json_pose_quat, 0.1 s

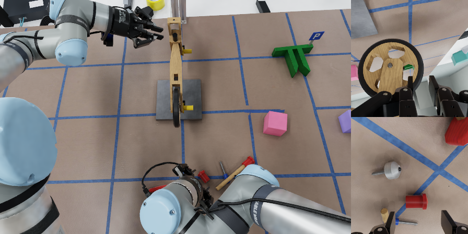R 292 -52 68, 33 -28 -90, 80 59 11, 61. L 755 62 203, 15 -83 -54, 97 1 24, 25. Camera 179 -17 801, 41 4 -91, -2 -100 -6
{"right": {"position": [0.292, -0.052, 0.068], "rotation": [0.219, 0.448, 0.866, -0.052], "gripper": 0.061}, "left": {"position": [0.755, 0.062, 0.203], "rotation": [0.409, 0.656, 0.582, -0.251], "gripper": 0.025}}

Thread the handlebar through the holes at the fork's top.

{"right": {"position": [0.292, -0.051, 0.072], "rotation": [0.219, 0.448, 0.866, -0.051]}, "left": {"position": [0.755, 0.062, 0.202], "rotation": [0.409, 0.656, 0.583, -0.251], "gripper": 0.024}}
